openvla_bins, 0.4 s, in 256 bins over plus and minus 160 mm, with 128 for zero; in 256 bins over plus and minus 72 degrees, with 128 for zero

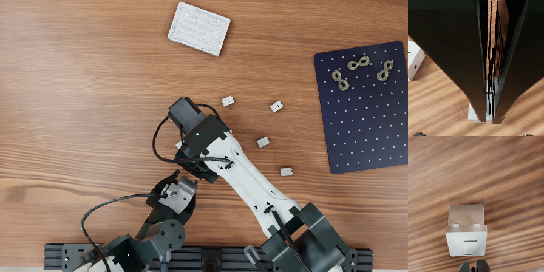R -22 81 859, -21 40 89, 85 53 -4, 4. L -45 104 857, 41 -67 61, 85 52 -1, 37. Camera 894, -1 0 -100

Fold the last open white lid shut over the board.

127 128 128 128 128 128 10 129 127 127 128 128 128 104
